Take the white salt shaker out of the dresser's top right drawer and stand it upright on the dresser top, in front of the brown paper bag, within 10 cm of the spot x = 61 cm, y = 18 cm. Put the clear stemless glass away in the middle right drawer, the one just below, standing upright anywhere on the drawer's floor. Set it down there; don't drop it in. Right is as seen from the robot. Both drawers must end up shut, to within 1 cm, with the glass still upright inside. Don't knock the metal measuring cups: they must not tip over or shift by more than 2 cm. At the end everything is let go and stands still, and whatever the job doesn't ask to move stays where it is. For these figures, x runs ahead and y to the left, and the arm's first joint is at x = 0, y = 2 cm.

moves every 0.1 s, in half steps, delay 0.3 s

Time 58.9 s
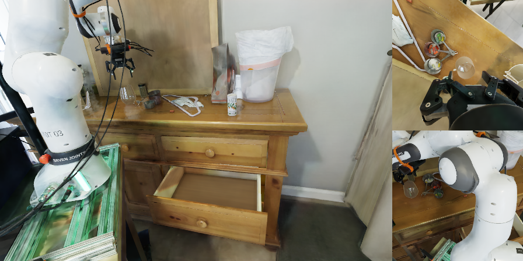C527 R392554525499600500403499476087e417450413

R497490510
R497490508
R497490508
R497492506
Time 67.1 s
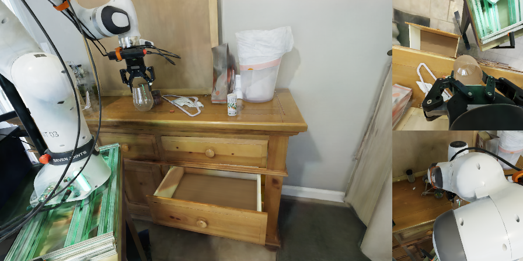C527 R437558454499600497400499507077e388438362

R550482444508502497490
R543482455506502497490
R547488456506502497490
R551494454506502497490
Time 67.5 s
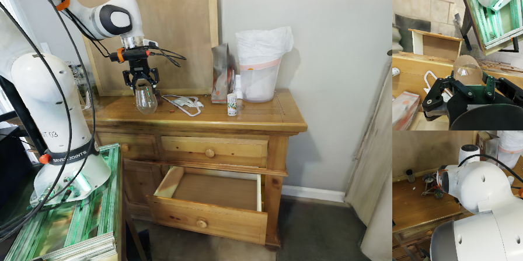C527 R443559444499600498401499511077e384439357

R560500449504504496490
R554498461504502496490
R560508465503502494490
R566516466503502492490
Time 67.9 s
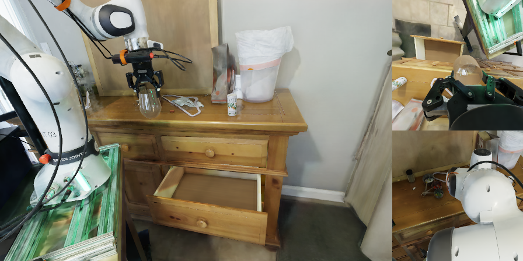C527 R449560434497600498401497516077e381440355

R576526463503502492490
R567522472501500494490
R568534480501500494490
R571544486500502496490
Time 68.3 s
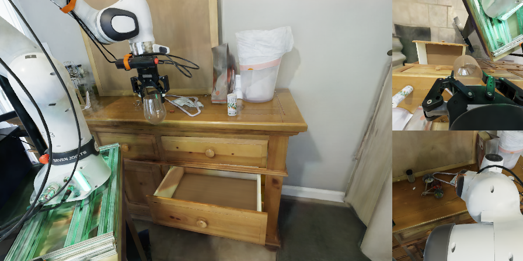C527 R456564426498600500402498521077e380440356

R577556487500502496490
R568548492
R568556498500500498490
R571562504500500498490
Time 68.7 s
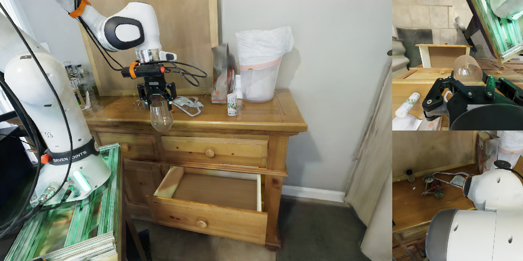C527 R463572419499600500404499527077e386438362

R577568507500502496490
R570558512
R572562514500502498490
R575568517502504498490
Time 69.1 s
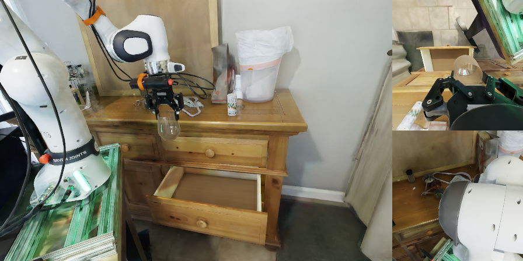C527 R469580416499600500405499530077e396436368

R581576517502506498490
R571566520
R573572520502504500490
R575576521502504500490
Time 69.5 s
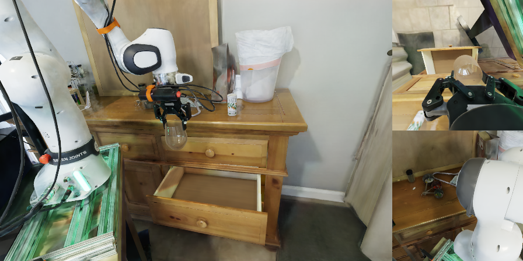C527 R475589414500600499406500533077e411437375

R581582519502506498490
R571570520
R569578518502506498490
R569584520502506498490
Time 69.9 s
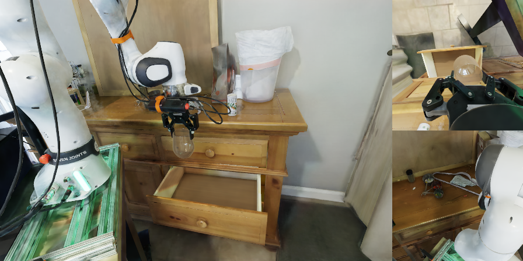C527 R481599412499600499407499536077e427440379

R569592520502506498490
R561580523
R557586523502502496490
R553592526
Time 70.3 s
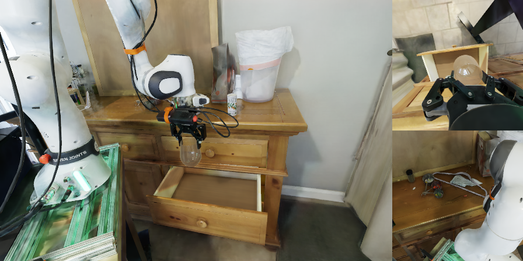C527 R487609410498600499409499541077e441446383

R553600524502500496490
R547588525
R543594525
R539598526
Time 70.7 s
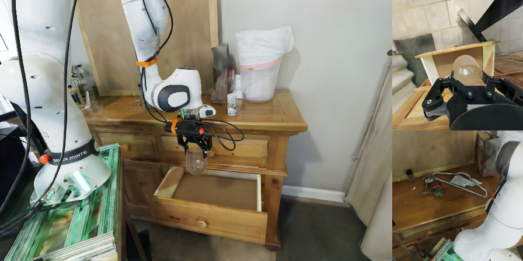C527 R491620410498600499410499544077e452455388

R535606526502496496490
R531592527502496496490
R529598527
R529602527502498496490
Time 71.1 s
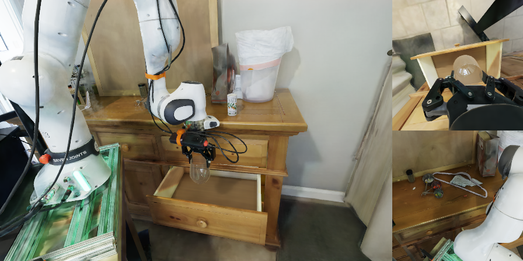C527 R493632409498600499410498544077e461465392

R527610525504498496490
R525596525504498496490
R523600523503496494490
R523604523501496494490
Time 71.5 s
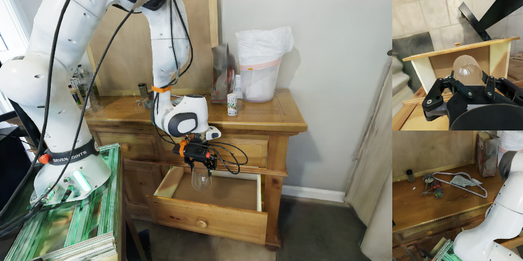C527 R494644409497600499410498544077e468476397

R523612525501494494490
R523596525502494496490
R523602525502494496490
R523606523504494496490
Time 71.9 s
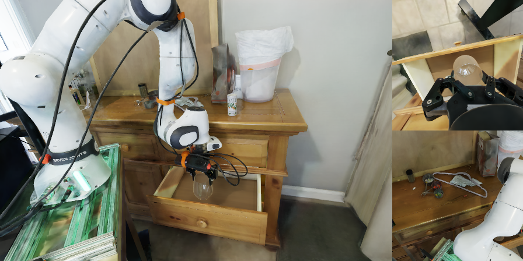C527 R494656409498600499411498545077e472487400

R523610523504494496490
R519598524504494496490
R517594526504494496490
R515584528505494495490
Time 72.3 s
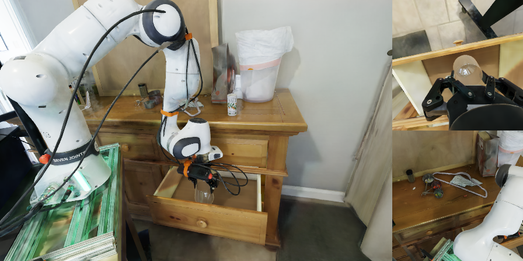C527 R495670409498600498411499545077e476500402

R515576528505494495490
R514566531505496495490
R512558531505496495490
R510550531505496495490
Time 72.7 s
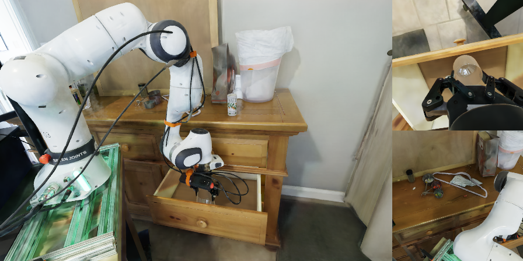C527 R495679409498600498410499544077e477510403

R510544531505496495490
R508542531504496498490
R508540531504496498490
R506540530504496498490
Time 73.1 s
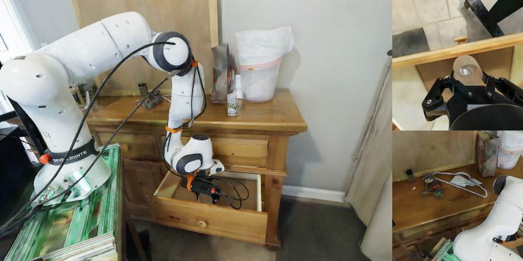C527 R496684409499600498410500545077e477515403

R504534530504496498490
R503530528504496498490
R503524528504496498490
R503520528506494497490
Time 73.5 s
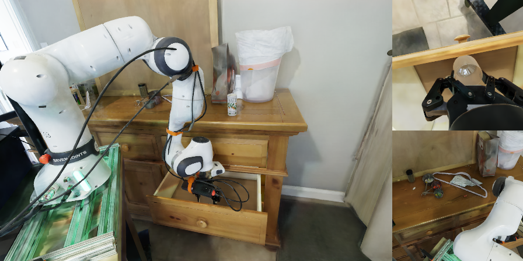C527 R496687409499600498411500545077e477518404

R503518528506494497490
R503516528506496497490
R503516524
R502512516
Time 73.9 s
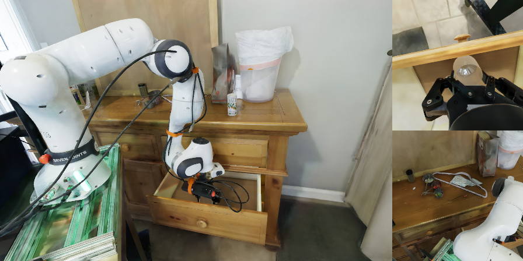C527 R497688409499600498410500544077e477519404

R501508508
R500508504
R498508502
R498508502
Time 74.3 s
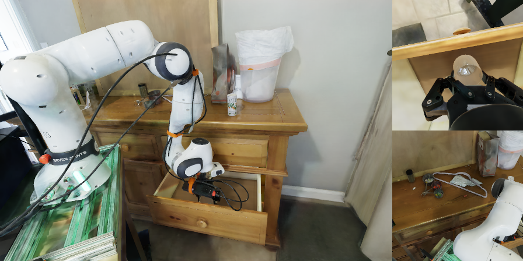C527 R497689412500600500410500543077e477521404

R498508502
R498508502
R498508502
R498508502
R498508502
R498508502
R498508502
R498508502500500502514
R498508502500500502511
R498508500500500502511
R498506500500500502506
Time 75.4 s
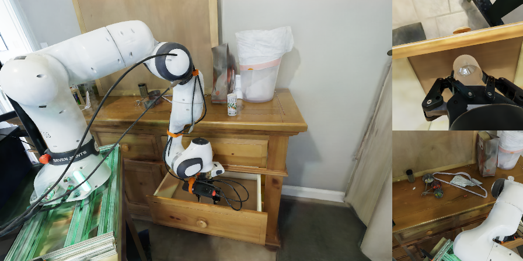C527 R497689412500600500410500543077e477521404

R500500496
R501494494
R502490496
R500490496
